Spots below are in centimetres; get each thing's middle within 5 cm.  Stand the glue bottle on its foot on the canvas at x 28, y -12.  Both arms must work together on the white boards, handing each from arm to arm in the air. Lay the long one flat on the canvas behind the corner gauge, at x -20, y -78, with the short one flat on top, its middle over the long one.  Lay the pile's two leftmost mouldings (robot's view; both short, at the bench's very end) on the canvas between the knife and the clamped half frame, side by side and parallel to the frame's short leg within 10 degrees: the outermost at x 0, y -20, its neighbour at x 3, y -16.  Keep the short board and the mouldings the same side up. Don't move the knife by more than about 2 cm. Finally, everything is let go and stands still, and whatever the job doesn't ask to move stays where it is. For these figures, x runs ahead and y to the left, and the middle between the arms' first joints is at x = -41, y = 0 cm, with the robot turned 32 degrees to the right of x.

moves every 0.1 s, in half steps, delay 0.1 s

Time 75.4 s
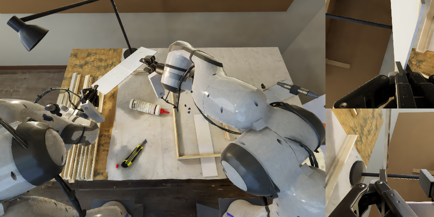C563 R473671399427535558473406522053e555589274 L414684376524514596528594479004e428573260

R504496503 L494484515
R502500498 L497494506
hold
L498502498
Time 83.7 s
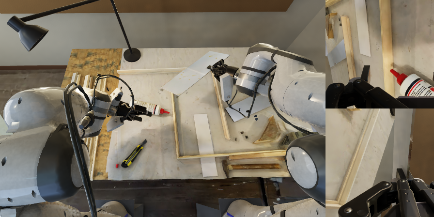C563 R561675397444548567469412537004e583573264 L481702335577563492438578508089e440572261

R703504453488512500496 L477558491513574548500
R703508455488514500496 L471552502515574549500
R705512455488514498496 L465546517517574549500
R704516457488514498496 L461540529519574547500
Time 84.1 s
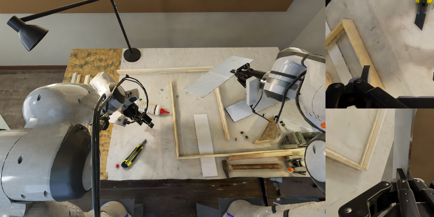C563 R594677391451553569469415543004e590571261 L479710327545582465434557548089e445574263

R702522457486514498496 L463532547522574546500
R702530461486516496496 L463526559524574546500
R703544465484516496496 L467518576526576544500
R703556469483518493496 L473510587528576545500
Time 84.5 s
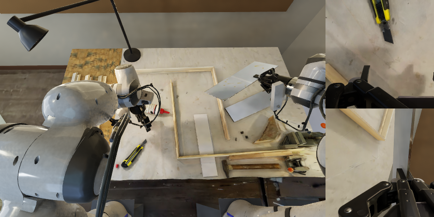C563 R619679385456556571470417547004e596572261 L474712329512591461448539576089e450575264

R698568477481518493496 L481502600528576543500
R691576482481518493496e545550577 L490494610530574541500
R670584487481516493496e545556579 L501486619531574539500
R653590490483514493496 L510480627533574539500
